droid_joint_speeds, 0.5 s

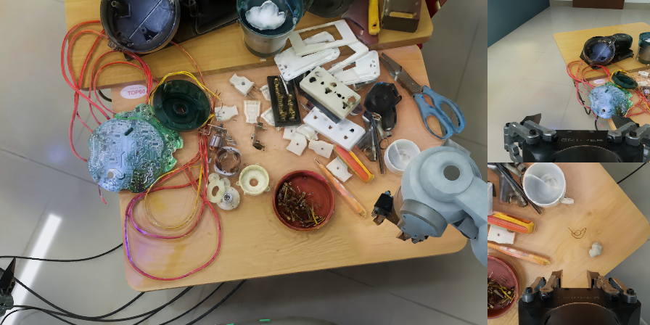R joints -56 39 -3 113 131 -10 84, 288 -262 44, 0 0 -100, -67 -74 0, 36. L joints 108 -78 -74 -135 -15 34 41, 300 347 249, 79 -18 -59, -25 -97 -4, 104. Camera 132 8 1073, 28 -4 -96, -14 -99 0

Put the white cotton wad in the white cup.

[0.03, -0.27, -0.08, -0.07, 0.15, -0.08, -0.23, 0.66, 0.00, 0.00, 0.00, 0.00, 0.00, 0.00, 0.00, 0.00]
